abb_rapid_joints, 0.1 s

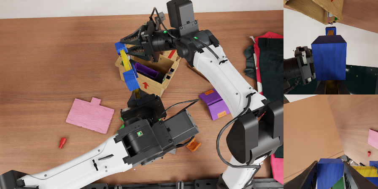R joints 21 110 97 -26 -56 74, 410 62 290, 11 93 -34, -34 -29 -90, 35. L joints -66 83 78 -63 -62 103, 258 35 301, 88 19 -44, -29 94 -18, 12. Camera 24 31 896, 36 -1 -93, -4 -100 0
T_ROB_R: MoveAbsJ [21.1,110.2,96.9,-25.7,-55.7,74.0], vmax, fine, tool0;
T_ROB_R: g_MoveTo 35.5;
T_ROB_L: MoveAbsJ [-66.5,83.5,78.2,-63.0,-61.8,102.7], vmax, fine, tool0;
T_ROB_L: g_MoveTo 11.9;

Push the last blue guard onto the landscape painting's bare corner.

T_ROB_R: MoveAbsJ [21.3,110.5,97.0,-25.7,-55.5,74.1], vmax, fine, tool0;
T_ROB_R: g_MoveTo 0.0;
T_ROB_L: MoveAbsJ [-66.3,83.5,78.6,-63.5,-61.5,102.6], vmax, fine, tool0;
T_ROB_L: g_MoveTo 0.0;
